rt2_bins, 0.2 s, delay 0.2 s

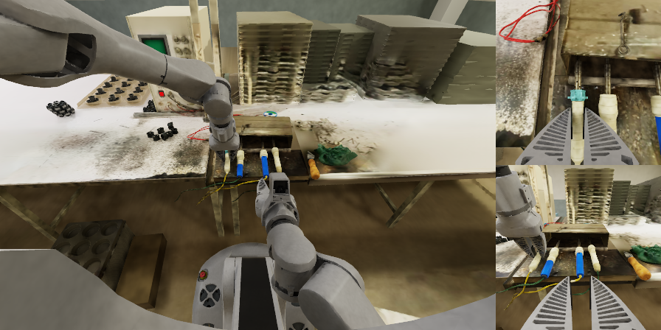R 219 -48 73, 92 1 -38, 1 -100 0, 33. L 401 102 22, 37 1 -93, 4 -100 0, 21. Camera -225 23 544, 75 0 -67, -1 -100 0

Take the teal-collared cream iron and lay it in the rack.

0 128 128 128 128 128 128 183 123 128 134 128 128 128 255
